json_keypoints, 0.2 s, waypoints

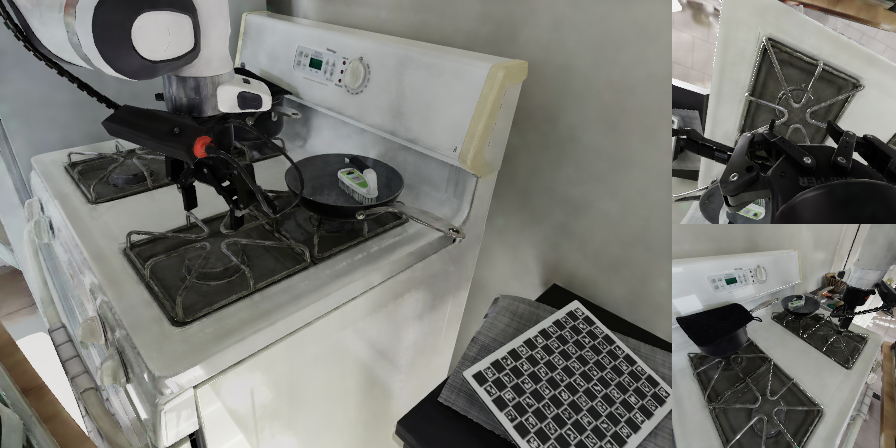R 373 21 66, -1 2 -100, -17 99 2, 88. Camera 62 -462 403, 66 53 -53, 64 -77 4
{"arm": {"points": [373.8, 18.5, 186.2, 381.6, -32.2, 65.0, 363.4, 74.3, 67.5]}}

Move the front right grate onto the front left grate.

{"arm": {"points": [368.6, 17.1, 179.9, 377.9, -35.4, 59.6, 358.8, 70.9, 60.2]}}
